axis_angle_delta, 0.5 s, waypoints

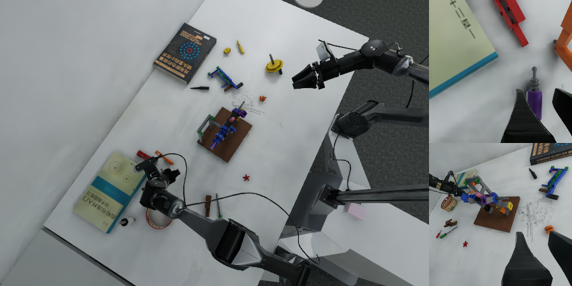R 274 -249 201, 68 51 -53, 27 -84 -47, 33. L 538 253 26, 24 -24 -94, -53 -84 8, 39. Camera 321 237 876, 13 -22 -97, -87 -49 0

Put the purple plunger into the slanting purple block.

right position: 0.0 0.0 0.0; rotation: 0.84 0.51 -0.19 0.1; gripper: 3.3
left position: -0.2 0.1 -0.7; rotation: 0.42 0.88 0.21 1.1; gripper: 0.6
